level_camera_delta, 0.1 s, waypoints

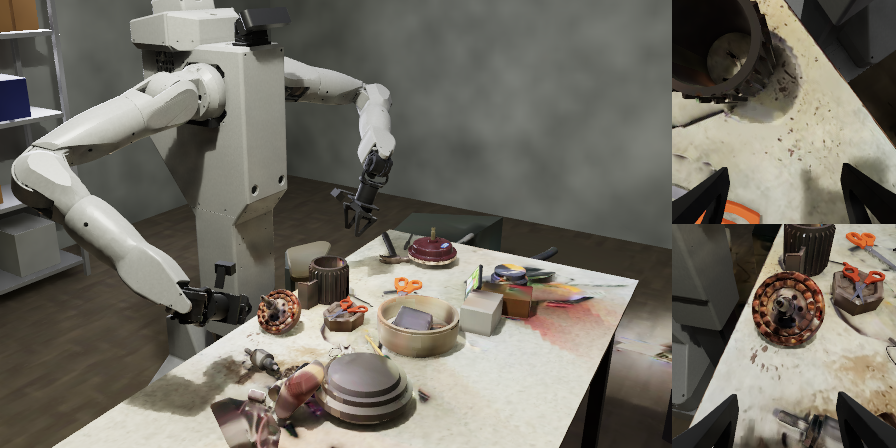R -235 748 1470, 34 43 83, 93 -1 -38, 60. L 52 729 1955, -35 93 -13, -35 0 94, 69. Camera 908, 0 34 94, 100 0 0

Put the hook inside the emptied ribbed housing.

done
